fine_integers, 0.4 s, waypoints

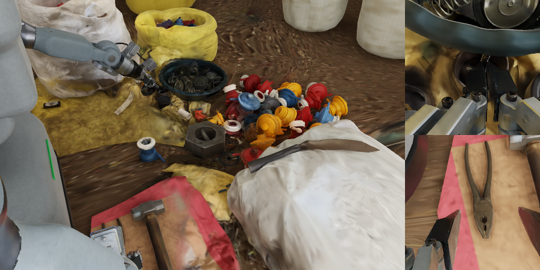R 121 -302 145, 7 67 -73, 99 -11 0, 54. L 499 445 60, 67 9 -74, 13 -99 0, 4. Camera 116 -747 836, 33 69 -64, 90 -44 -1
12142,-30227,14521,-18922,-16977,-7359,5399,49894,44484,6006,-28764,-1922,-11160,397

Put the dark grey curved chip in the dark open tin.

12135,-30219,14516,-18914,-16974,-7354,5437,49962,44544,5042,-28772,-1891,-11095,0
